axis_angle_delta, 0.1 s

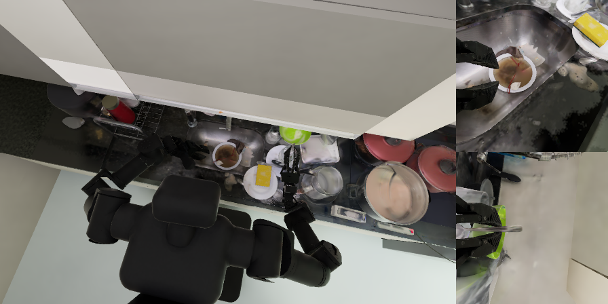R 445 -341 349, 97 8 22, 5 -99 13, 11. L 380 81 176, 18 -55 -82, -66 54 -51, 25. Camera 60 -113 1340, 29 6 -95, 20 -98 0

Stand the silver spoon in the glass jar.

right position: 0.1 0.4 -2.0; rotation: -1.00 -0.05 -0.02 3.0; gripper: 0.0
left position: 1.2 -1.0 -3.3; rotation: 0.57 -0.16 -0.80 9.4; gripper: 2.4
